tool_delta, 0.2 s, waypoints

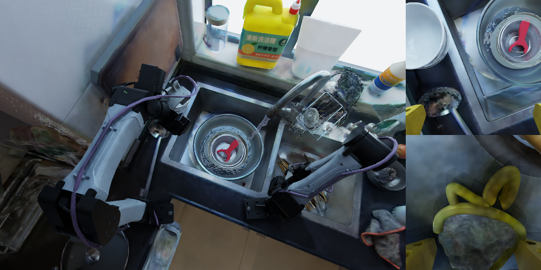R 349 954 90, -9 98 -15, 86 1 -50, 65. L -104 596 306, 28 91 30, 74 -1 -67, 94. Camera 969, -1 93 37, 100 1 0

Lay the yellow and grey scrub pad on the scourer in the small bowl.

R506502502499502503490 L500501500501499499501
